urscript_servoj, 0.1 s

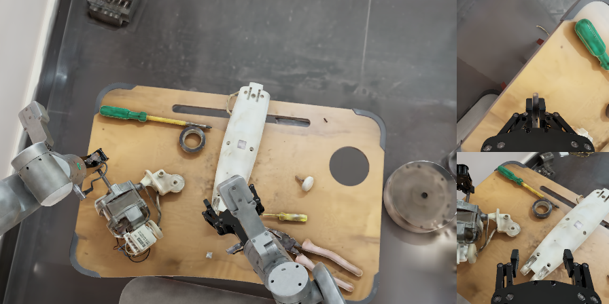R joints -14 14 -36 -108 0 37 5, 342 30 138, 59 52 -62, 66 -75 0, 60. L joints -18 56 56 -93 -129 2 49, 370 295 43, 29 -5 -95, 70 -67 25, 7. Camera 150 -12 1222, 25 5 -97, 20 -98 0
servoj([-0.2360, 0.2527, -0.6230, -1.8778, -0.0075, 0.6412, 0.0924]) # right
rq_move(34) # right
servoj([-0.3196, 0.9695, 0.9789, -1.6255, -2.2566, 0.0365, 0.8478]) # left
rq_move(228) # left

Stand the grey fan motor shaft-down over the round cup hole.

rq_move(36) # right
servoj([-0.2966, 0.9737, 0.9575, -1.6505, -2.2801, -0.0373, 0.8601]) # left
rq_move(255) # left
